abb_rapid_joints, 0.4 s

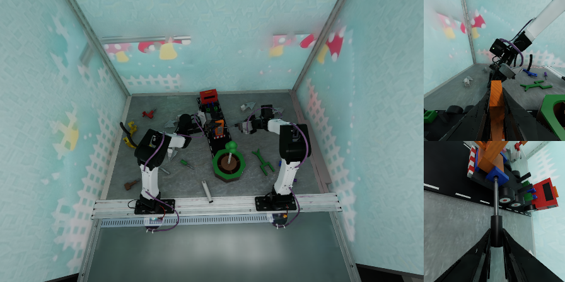R joints 2 115 68 -7 -46 -100, 448 -165 56, 37 74 -57, 72 16 67, 18. L joints -26 119 59 59 51 1, 395 -33 159, 22 -98 0, -98 -22 -1, 16. Camera -148 6 953, 48 0 -88, -2 -100 -1
T_ROB_R: MoveAbsJ [2.4,115.3,67.9,-7.4,-46.4,-100.5], vmax, fine, tool0;
T_ROB_R: g_MoveTo 17.8;
T_ROB_L: MoveAbsJ [-26.0,119.1,59.4,59.5,51.2,0.7], vmax, fine, tool0;
T_ROB_L: g_MoveTo 16.0;

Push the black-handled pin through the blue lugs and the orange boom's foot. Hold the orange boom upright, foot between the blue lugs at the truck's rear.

T_ROB_R: MoveAbsJ [3.2,114.8,67.2,-6.3,-46.9,-100.4], vmax, fine, tool0;
T_ROB_R: g_MoveTo 0.0;
T_ROB_L: MoveAbsJ [-26.2,119.1,59.6,59.5,51.1,0.7], vmax, fine, tool0;
T_ROB_L: g_MoveTo 0.0;
